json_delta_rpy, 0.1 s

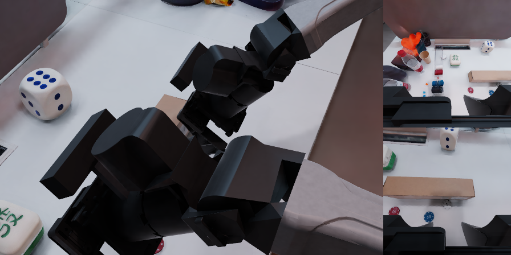R 351 -47 84, 58 -2 -82, 2 -100 4, 74. L 338 308 253, 74 2 -67, 2 -100 0, 74. Camera 125 545 779, 29 -63 -73, -91 -41 0

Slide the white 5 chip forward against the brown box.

{"right": {"position": {"x": 0.6, "y": 0.8, "z": 1.5}, "rotation": {"roll": 0.1, "pitch": -0.3, "yaw": 0.0}}}
